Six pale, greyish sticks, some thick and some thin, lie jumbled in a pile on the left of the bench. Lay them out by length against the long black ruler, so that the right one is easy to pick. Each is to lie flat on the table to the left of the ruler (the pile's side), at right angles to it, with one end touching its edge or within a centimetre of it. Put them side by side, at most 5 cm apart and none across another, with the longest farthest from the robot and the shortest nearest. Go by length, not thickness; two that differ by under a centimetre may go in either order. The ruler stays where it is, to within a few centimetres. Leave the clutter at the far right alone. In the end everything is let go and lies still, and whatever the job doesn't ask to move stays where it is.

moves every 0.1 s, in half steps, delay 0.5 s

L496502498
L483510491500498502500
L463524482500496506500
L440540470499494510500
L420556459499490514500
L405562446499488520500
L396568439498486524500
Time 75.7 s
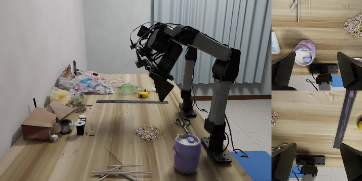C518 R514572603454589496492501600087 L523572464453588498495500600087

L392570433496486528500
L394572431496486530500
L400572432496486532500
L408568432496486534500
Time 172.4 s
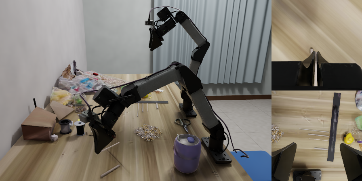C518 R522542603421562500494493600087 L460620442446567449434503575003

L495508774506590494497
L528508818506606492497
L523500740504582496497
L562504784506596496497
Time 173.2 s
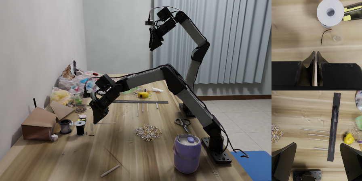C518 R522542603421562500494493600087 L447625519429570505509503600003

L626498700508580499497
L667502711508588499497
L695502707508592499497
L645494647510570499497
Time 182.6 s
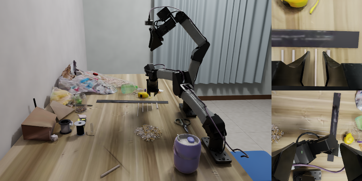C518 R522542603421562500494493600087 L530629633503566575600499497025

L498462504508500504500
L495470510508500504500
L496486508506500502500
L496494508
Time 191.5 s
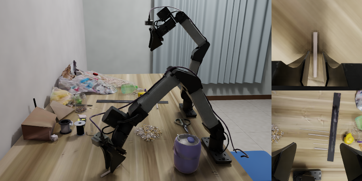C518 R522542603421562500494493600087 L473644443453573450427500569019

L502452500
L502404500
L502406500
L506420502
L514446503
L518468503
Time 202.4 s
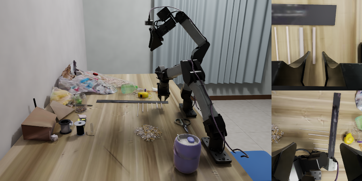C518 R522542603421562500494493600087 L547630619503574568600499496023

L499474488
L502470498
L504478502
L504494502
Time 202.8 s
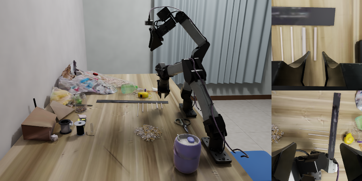C518 R522542603421562500494493600087 L547628618502574568600499497023

L502506502
L502510502
L502508500
L500508500
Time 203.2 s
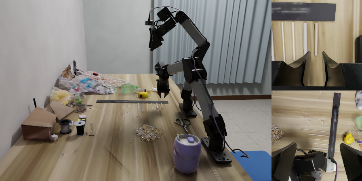C518 R522542603421562500494493600087 L546625616503574567600499497023

L500508500
L500508502
L502508500
L502508500
L500508500
L500506502
L500506502
L500504502
L500504502
L500504502
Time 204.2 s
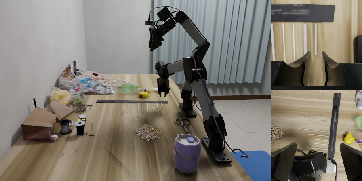C518 R522542603421562500494493600087 L546624615503573568600499497023

L500504502
L500504502
L498504502
L498504502
L498504502
L500504502
L500504502
L498504502
L498504502
hold
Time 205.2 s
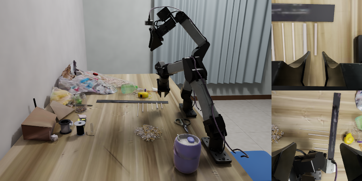C518 R522542603421562500494493600087 L546625615503573568600499497023

done
